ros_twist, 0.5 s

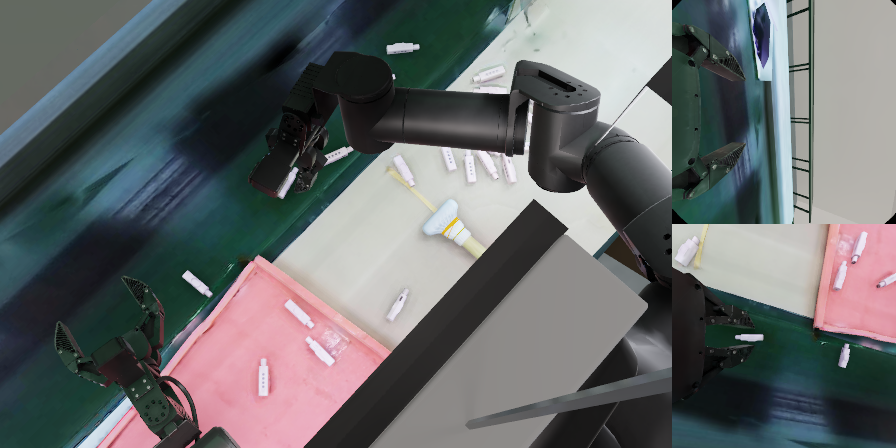R 523 -131 22, 1 22 -98, 97 25 7, 34. L 587 218 105, 95 -16 -27, -17 -99 1, 108. Camera 160 135 1331, 18 -19 -96, -73 -69 0

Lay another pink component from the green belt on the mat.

right_twist: {linear: {x: 0.000, y: 0.000, z: -0.015}, angular: {x: 0.00, y: 0.00, z: 0.00}}
right_gripper: {position: 0.000}
left_twist: {linear: {x: 0.000, y: 0.000, z: 0.000}, angular: {x: 0.00, y: 0.00, z: 0.00}}
left_gripper: {position: 0.108}
